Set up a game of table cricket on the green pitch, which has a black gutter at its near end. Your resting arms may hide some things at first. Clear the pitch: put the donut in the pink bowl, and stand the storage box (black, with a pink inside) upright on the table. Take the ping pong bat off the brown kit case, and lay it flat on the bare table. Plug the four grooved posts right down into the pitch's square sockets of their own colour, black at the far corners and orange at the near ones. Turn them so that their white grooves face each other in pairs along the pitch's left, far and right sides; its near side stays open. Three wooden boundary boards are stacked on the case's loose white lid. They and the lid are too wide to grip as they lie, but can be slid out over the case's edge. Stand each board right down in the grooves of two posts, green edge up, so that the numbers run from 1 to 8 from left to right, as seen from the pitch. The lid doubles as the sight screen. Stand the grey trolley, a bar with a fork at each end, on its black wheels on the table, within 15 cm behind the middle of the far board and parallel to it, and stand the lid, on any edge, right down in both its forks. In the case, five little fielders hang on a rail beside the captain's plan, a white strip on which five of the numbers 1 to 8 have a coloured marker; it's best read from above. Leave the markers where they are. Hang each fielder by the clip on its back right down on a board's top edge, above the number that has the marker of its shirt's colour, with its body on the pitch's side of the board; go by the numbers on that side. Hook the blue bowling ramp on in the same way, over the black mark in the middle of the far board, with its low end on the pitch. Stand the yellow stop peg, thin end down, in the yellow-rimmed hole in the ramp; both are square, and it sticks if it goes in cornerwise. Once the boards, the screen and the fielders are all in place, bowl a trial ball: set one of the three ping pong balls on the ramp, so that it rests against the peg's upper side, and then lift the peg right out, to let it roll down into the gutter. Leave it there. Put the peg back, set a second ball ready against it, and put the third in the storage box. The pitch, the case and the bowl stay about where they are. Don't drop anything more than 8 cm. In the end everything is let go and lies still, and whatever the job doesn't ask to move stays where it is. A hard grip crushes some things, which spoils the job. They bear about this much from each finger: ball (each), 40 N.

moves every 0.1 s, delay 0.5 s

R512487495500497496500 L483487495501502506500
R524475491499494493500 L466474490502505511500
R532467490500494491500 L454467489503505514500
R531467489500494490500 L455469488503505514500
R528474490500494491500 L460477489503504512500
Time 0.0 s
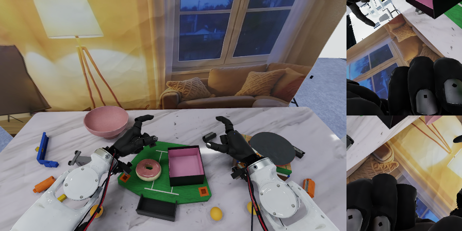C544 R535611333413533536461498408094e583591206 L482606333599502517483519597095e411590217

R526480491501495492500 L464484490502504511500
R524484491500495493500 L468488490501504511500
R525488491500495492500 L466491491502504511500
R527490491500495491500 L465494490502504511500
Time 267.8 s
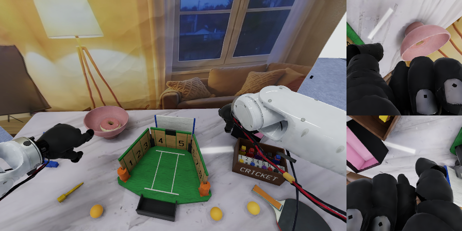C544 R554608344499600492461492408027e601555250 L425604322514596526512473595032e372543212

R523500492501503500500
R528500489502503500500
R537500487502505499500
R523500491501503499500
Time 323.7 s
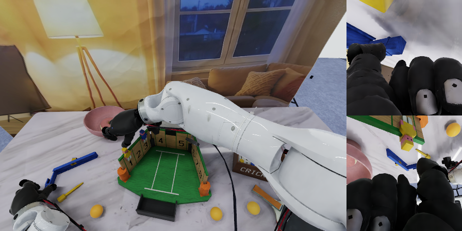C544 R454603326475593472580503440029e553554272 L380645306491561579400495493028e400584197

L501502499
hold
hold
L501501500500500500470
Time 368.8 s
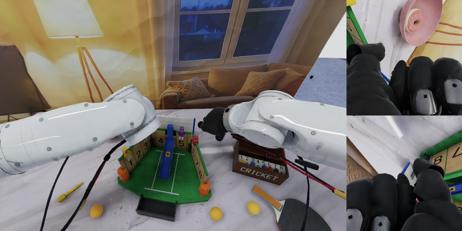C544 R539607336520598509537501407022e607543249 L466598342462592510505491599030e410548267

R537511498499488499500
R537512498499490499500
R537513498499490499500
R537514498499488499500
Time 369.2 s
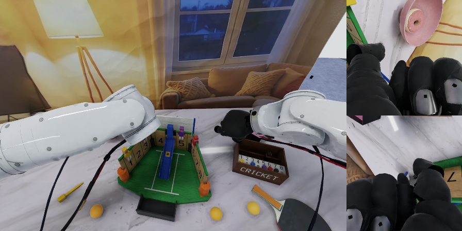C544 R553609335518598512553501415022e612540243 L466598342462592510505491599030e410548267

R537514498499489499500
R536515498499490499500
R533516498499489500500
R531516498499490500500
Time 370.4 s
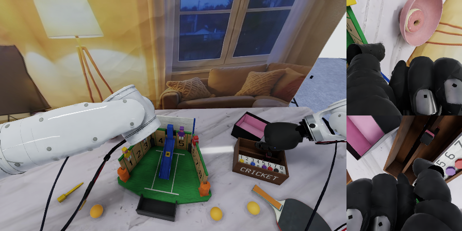C544 R587623333512597519585500448022e610541246 L466598342462592510505491599030e410548267

R505508499500498500500
R505508498
R505508498499498499500
R502505498
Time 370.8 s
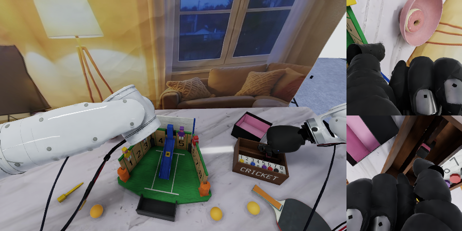C544 R590626333512597519587499451022e608542249 L466598342462592510505491599030e410548267

R501503499
R500502499
R500502499
R499502499
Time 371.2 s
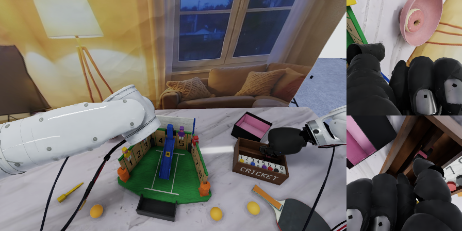C544 R592629332512597520589499454022e606543250 L466598342462592510505491599030e410548267

R499502499
R500502499
hold
hold
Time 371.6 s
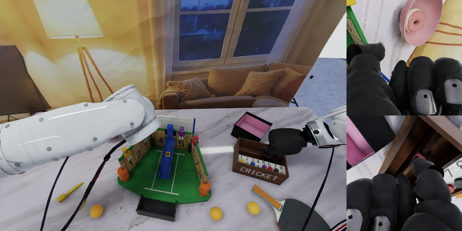C544 R592629332512597519589498454022e605544251 L466598342462592510505491599030e410548267

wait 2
R500503500
R500506500
R500508500499499500500
R500508500
R501505500499499500500
R501505499
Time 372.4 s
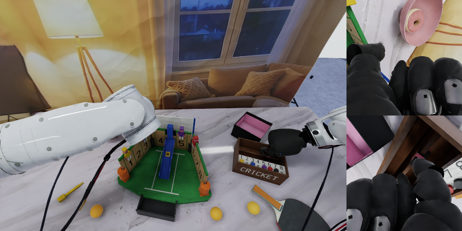C544 R592630332512597519589498454022e604544252 L466598342462592510505491599030e410548267

R501507501499499500500
R500508500
R501508500
R501506499500499500500
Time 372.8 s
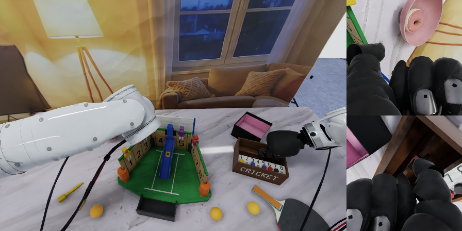C544 R592632332511598518590498456022e602546254 L466598342462592510505491599030e410548267

R501503500e493504504
hold
hold
hold
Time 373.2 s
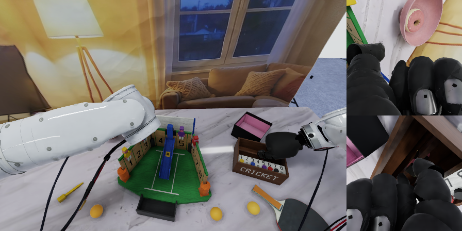C544 R592635332511598518590498457022e599549256 L466598342462592510505491599030e410548267

R499499500500500500476
R499499500500500500476
R501499501500501500491
R502499501500501500491
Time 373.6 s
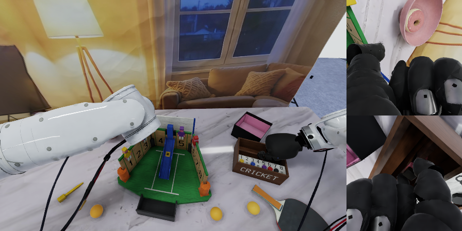C544 R592636332511598518591497458022e597550257 L466598342462592510505491599030e410548267

R501500500500500500491
hold
hold
hold
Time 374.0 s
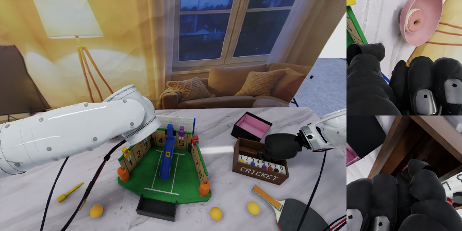C544 R592636332511598518591498458013e597550256 L466598342462592510505491599030e410548267

hold
R500495500
R500490500
R500484501
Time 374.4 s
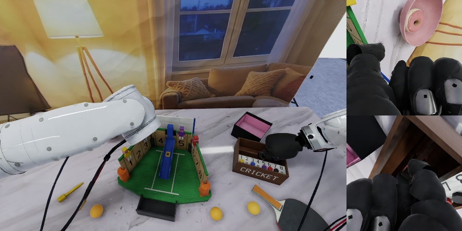C544 R592636332511598517590498457013e598549256 L466598342462592510505491599030e410548267

R500482501
R499478501
R499475500
R484468506503502500491
R469464511506504499491
R460467511507503501491
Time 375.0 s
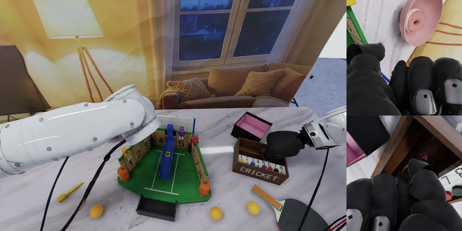C544 R592631332511598517590497458013e601545254 L466598342462592510505491599030e410548267

R462475509506504501491
R467481508505504500491
R466485506505504501491
R465487506505506501491
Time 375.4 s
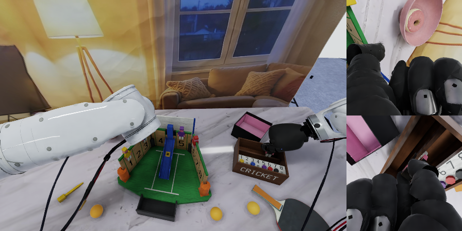C544 R587620335514597520588497453013e607540250 L466598342462592510505491599030e410548267

R465489505505507501491
R464487505505507501491
R465487503505508501491e501498500
R465486503505508502491
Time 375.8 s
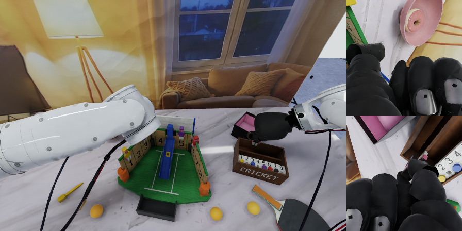C544 R575613339516595526585500448013e611538246 L466598342462592510505491599030e410548267

R465486500504509501491
R464484500503511502491
R465485499502509503491
R467485496502510503491
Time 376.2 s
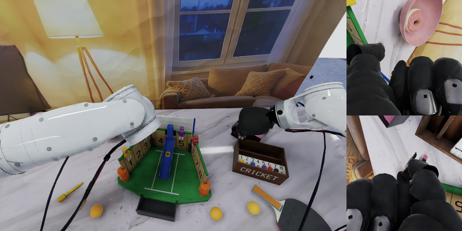C544 R560607343519593532577507436013e612538244 L466598342462592510505491599030e410548267

R466483494501513503491
R472487494501508502491
R474487492500509503491
R474485489498515504491
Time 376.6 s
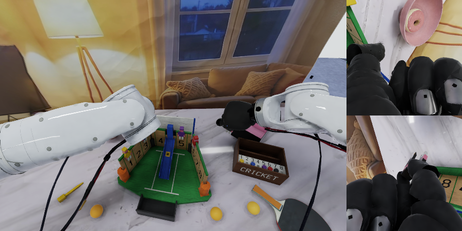C544 R548601344523592533565511425013e610538246 L466598342462592510505491599030e410548267

R467484483497515504491
R468486481496515504491
R471492478495514505491
R473495476495514505491
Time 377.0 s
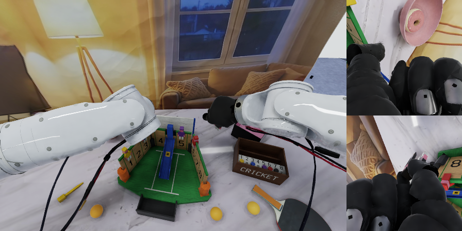C544 R539596342526592529549513414013e607539250 L466598342462592510505491599030e410548267

R478508475494512504491
R480518476493509503491
R485521479493507502491
R491520487496503501491
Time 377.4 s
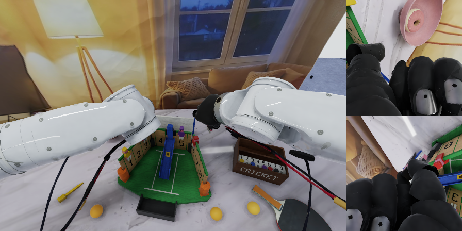C544 R527591335526595517525510404013e602541255 L466598342462592510505491599030e410548267

R497519494
R501518497499501500491e499512496
R501515497e499511496
R499512497
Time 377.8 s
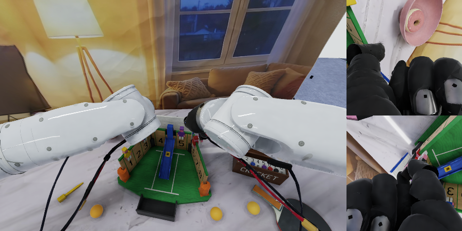C544 R520596326524597504508502400013e597544258 L466598342462592510505491599030e410548267

R499509499
R500508499
R500508499499500501491
R500508499
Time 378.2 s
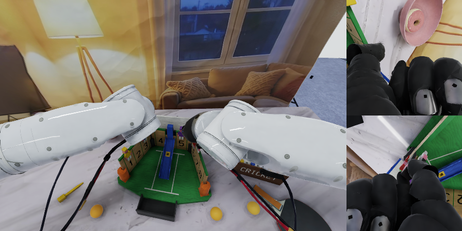C544 R520603325524597502507500400013e596548258 L466598342462592510505491599030e410548267

R500508499
R500505499
R500502499
hold
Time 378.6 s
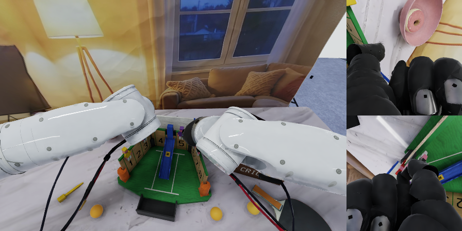C544 R520606324523597502507500400013e596550258 L466598342462592510505491599030e410548267

hold
R501503500
R502506501
R503507501
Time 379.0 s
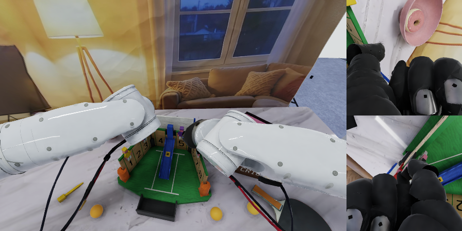C544 R520608324523597501507500400013e596550257 L466598342462592510505491599030e410548267

R503504500
R502501500
hold
hold
hold
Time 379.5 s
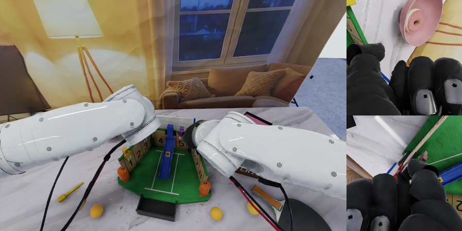C544 R521609325522597501507500400013e596551257 L466598342462592510505491599030e410548267

R500503500501499500491
R500506500
R501508499
R501507500
R501507500
R500507499
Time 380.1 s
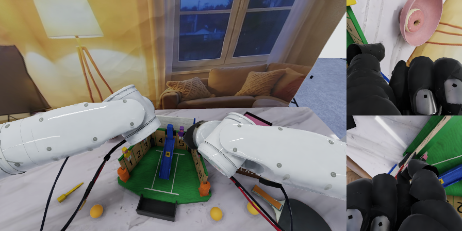C544 R521610325522597502507501400012e596551257 L466598342462592510505491599030e410548267

R500507499
R499507500500499500491
R499506500
R499504499
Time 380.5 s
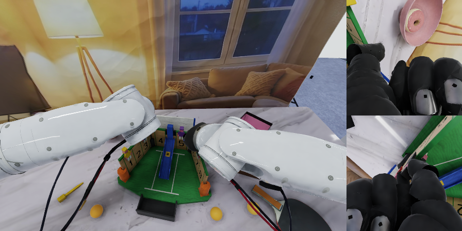C544 R521612325523597503508501400012e596552256 L466598342462592510505491599030e410548267

R499502499
hold
hold
hold
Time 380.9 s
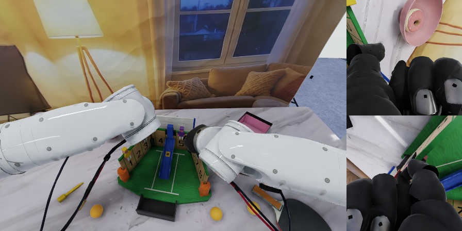C544 R521615325522597503508501400012e596553256 L466598342462592510505491599030e410548267

hold
hold
hold
R500501500500500500517
R500501500500500500517
R501501500500500500510
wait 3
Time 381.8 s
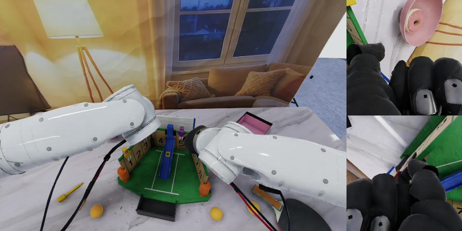C544 R521615325522597503509501400013e596553256 L466598342462592510505491599030e410548267

hold
hold
hold
hold
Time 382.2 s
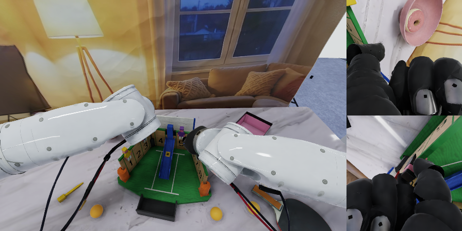C544 R521616325523597503509501400023e596553256 L466598342462592510505491599030e408548265

hold
R497487500 L488500492502496493500
R494474499 L475499484504492487500
R495479501 L478501488502494492500
R497479502 L481504487503495492500
R499475500 L477506483505493487500
R498478502 L478508486502494491500
R499491501 L480510486502495492500
L477512484504493488500
L478512486502494491500
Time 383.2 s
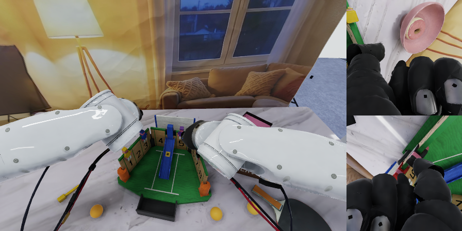C544 R520608324523597502509500400023e596550257 L458597338475596513494485599030e399549259

L479513485503494492500
L477515483505493488500
L478515484502494492500
L477515485502494492500
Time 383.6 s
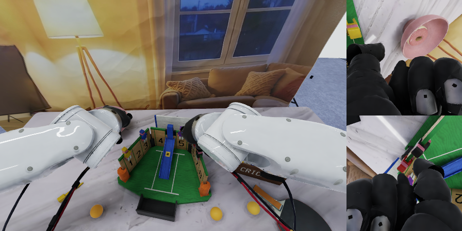C544 R519602325522597503509501400023e596548258 L449601332489598517482482597030e390551249

L477515484504493488500
L476516485502494492500
L478516485502494492500e491500472
L476517483504493489500e490498468
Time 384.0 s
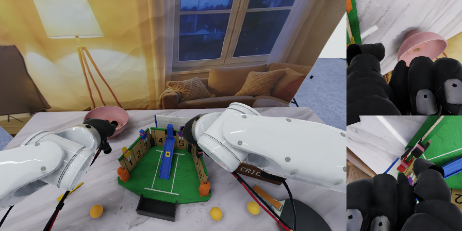C544 R519603324522597503509501400023e596548258 L440606326500598521472480594030e382551237

L477517484502494492500
L477517483502494492500
L475517484504492489500
L477517484502494492500
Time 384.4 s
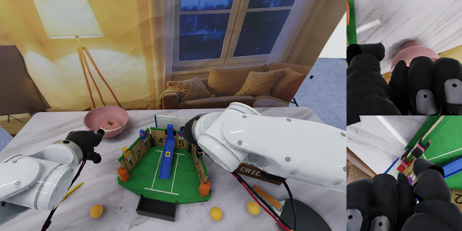C544 R519602324522597503509501400023e596548258 L432611322514595527461480590030e377549226

L478518484502495492500
L475518483503493489500
L476517484502494492500
L477517485502494492500
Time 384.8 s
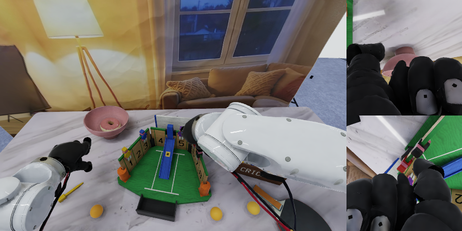C544 R519602324522597503509501400023e596548258 L423617316526590535449482584030e374547217

L475519484503493489500
L478517485502494493500
L478517484502494493500
L479516484503494490500
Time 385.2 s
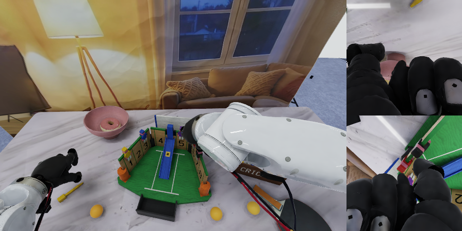C544 R519603324522597503509501400023e596548258 L415623310535584541440487579030e372543211

L477518483502495492500
L487511490501497496500
L491512493500498498500
L494512495501498497500
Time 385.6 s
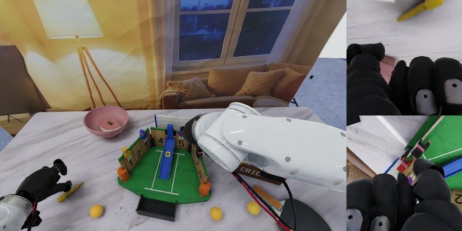C544 R519603324522597503509501400023e596548258 L407628305543576549432492572030e372540209

L494514493500498497500
L495512494500498497500
L496510496
L497509496500499498500
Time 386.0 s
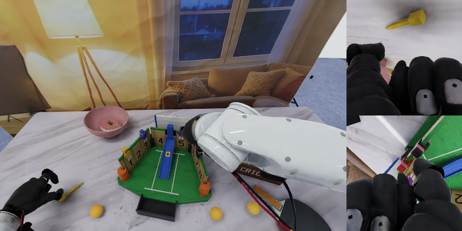C544 R519603324522597503509501400023e596548258 L400633302546571553428496569030e372540208

L497507496501499497500
L497508496
L497509496500499498500
L499506497
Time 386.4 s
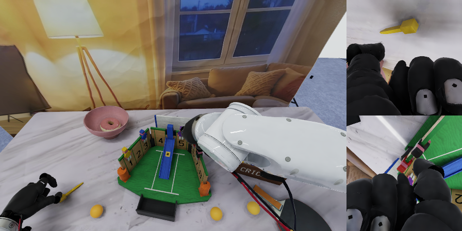C544 R519603324522597503509501400023e596548258 L398637300547569555426498567030e372543208

L499503498
L501501498
L501501498
L501501499
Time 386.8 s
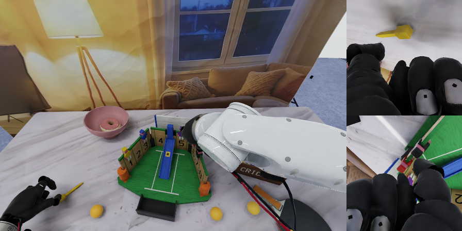C544 R519603324522597503509501400023e596548258 L396640299549567556425499566030e373545207

L500501499
hold
L500504499
L500507499
L501508499499499501500
L501507499
L501507500
L500507501
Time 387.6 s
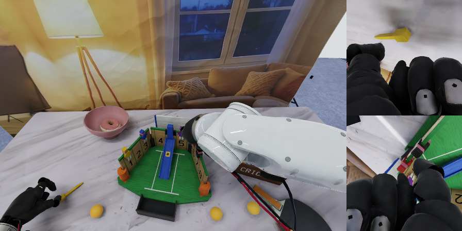C544 R519603324522597503509501400023e596548258 L396641299549566556425500566030e373546207

L500504501
L500504501
L501506501
L501507501
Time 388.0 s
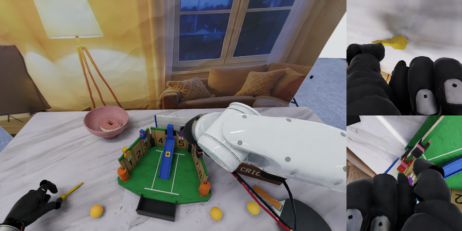C544 R519603324522597503509501400023e596548258 L396644298548568556424500565030e374548207

L501506501500499500500
L500506501
L500507501
L500504501
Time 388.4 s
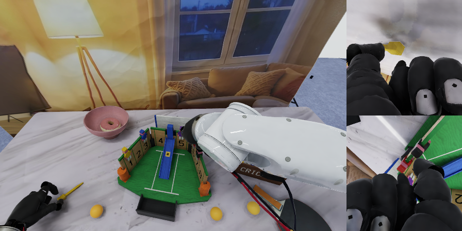C544 R519603324522597503509501400023e596548258 L396647297548568556424500565030e374551206

hold
hold
hold
hold
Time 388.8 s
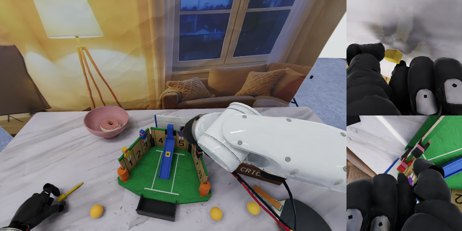C544 R519603324522597503509501400023e596548258 L396650297547568556423500564030e375553206

hold
hold
hold
L500500500499500500468
L500500500499500501468
